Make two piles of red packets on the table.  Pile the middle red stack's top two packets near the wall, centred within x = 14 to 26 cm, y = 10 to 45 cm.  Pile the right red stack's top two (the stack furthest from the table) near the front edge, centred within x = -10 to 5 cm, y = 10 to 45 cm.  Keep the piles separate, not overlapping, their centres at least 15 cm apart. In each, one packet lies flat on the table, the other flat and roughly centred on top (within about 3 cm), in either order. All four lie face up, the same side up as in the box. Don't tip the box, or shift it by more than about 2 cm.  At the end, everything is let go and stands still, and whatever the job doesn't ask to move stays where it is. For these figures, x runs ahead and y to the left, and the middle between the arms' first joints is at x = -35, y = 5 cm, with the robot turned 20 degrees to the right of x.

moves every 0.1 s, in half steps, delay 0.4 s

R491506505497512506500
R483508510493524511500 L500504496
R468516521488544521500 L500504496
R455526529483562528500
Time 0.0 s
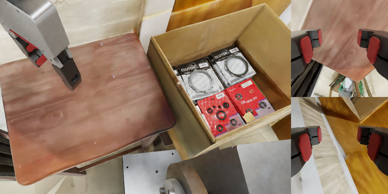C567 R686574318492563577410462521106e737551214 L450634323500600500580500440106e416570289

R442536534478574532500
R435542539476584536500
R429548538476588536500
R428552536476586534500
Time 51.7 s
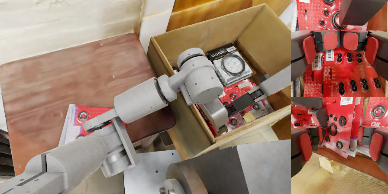C567 R606678313461590480581544539106e704540318 L590690306548588495534476409000e486626280

R500496500
R498496500498500502500
R498496498
R500496500
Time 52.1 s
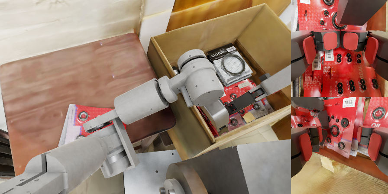C567 R606677314460589480580545540106e705540317 L590690306548588495534476409000e486626280

hold
R500496500500500502500
R500496500
R500496500498500502500
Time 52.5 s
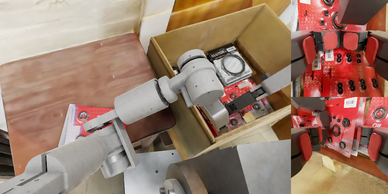C567 R605676313459589479580546539106e706541317 L590690306548588495535476409000e486626280

R500496498
R498496500500502502500
R498496500
R500496500
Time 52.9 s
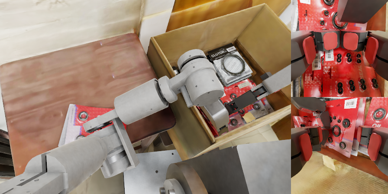C567 R605675314458588479579547539106e707541316 L590690306548588495535476409000e486626280

R500496500498500502500
R500496498
R500496500
R500496500500500502500
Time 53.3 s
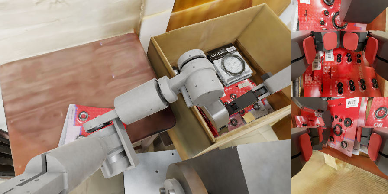C567 R605675313457588479579548539106e708541316 L590690306548588495535476409000e486626280

hold
hold
hold
hold
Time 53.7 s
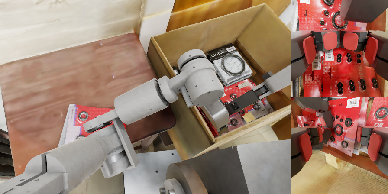C567 R605674313456587478578549538106e709542316 L590690306548588495535476409000e486626280

R502502500
R502502500
R504504502500500498500
R504504502
R502502502502500498500
R504504500
R502502500
R502502500500500498500
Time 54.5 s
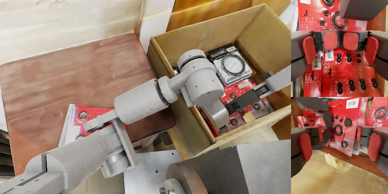C567 R605674314456587478578549538106e710542315 L590690306548588495535476409000e486626280

R502504502
R502504500
R504504500500500498500
R504504502
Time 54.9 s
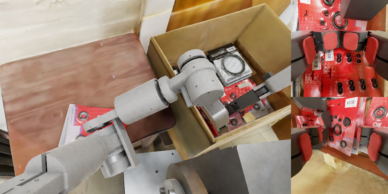C567 R606675313457588478579548538106e709542315 L590690306548588495535476409000e486626280

R502504500500500498500
R502504500
R502504500502500498500
R502504502
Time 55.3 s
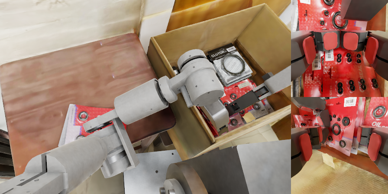C567 R606675313458588478579547539106e708541316 L590690306548588495535476409000e486626280

R502504502
R500504500 L498500502
R500504500500500498500 L498502500
R500504500
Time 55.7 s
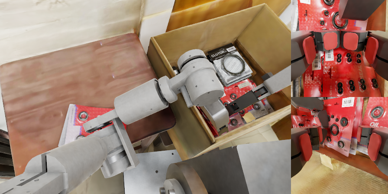C567 R607676314459589479580546539106e707541316 L590690306548588495535476409000e486626280

R500504500
R500504500
R500506500
R502506500500500498500
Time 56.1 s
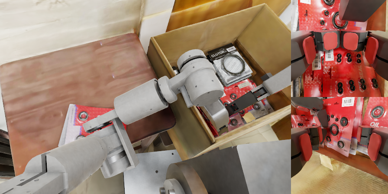C567 R607677313460589479580545539106e707541316 L590690306548588495535476409000e486626280

R502504500
R500504500
R498502500
R496500498
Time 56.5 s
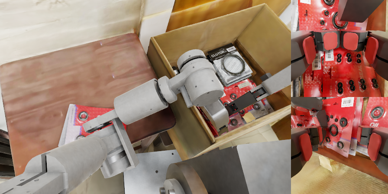C567 R607678314460589480580545539106e706541317 L590690306548588495535476409000e486626280

R496500498
R496500500
R496500500
R496502498
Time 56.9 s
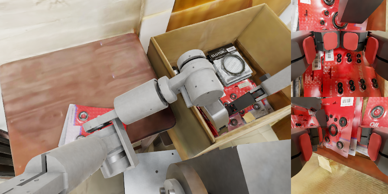C567 R607678314461590480580544539106e705541317 L590690306548588495535476409000e486626280

R496500498
R496500498
R496500500
R496498500
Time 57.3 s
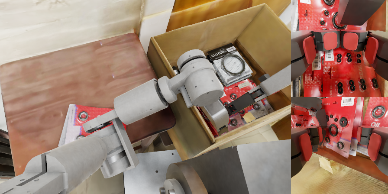C567 R606679313461590480581544539106e705541318 L590690306548588495535476409000e486626280

R496496498
R498496498
R498496500
R498496500
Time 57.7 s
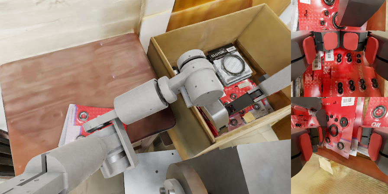C567 R606679313461590480581544539106e704541318 L590690306548588495535476409000e486626280

R498496500
R498496500500500502500
R500496498
R498494498498500502500
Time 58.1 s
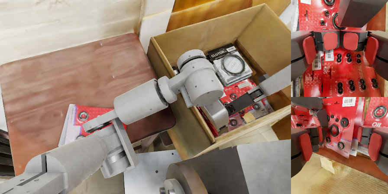C567 R606678313461590480581544539106e704540318 L590690306548588495535476409000e486626280

R498496500
R500498500
R500496500500500502500
R500496500
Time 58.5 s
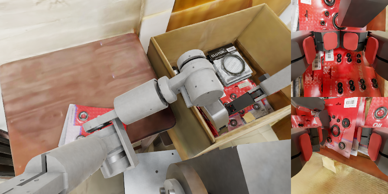C567 R605677313460589480580545540106e705540317 L590690306548588495535476409000e486626280

R498496500
R498494498500500502500 L500500500
R500494498
R500496500498500502500 L500498500
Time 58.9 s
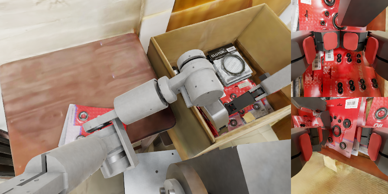C567 R605676313459589479580546539106e705540317 L590690306548588495535476409000e486626280

R498496500
R498496500
R500496500500500502500
R500496500
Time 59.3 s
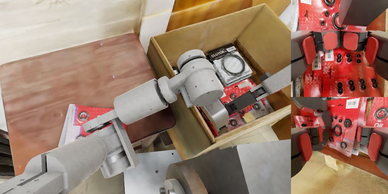C567 R604675313458588479579547539106e707541317 L590690306548588495535476409000e486626280

R498496500
R498496500500500502500
R500496500
R500496500498502502500
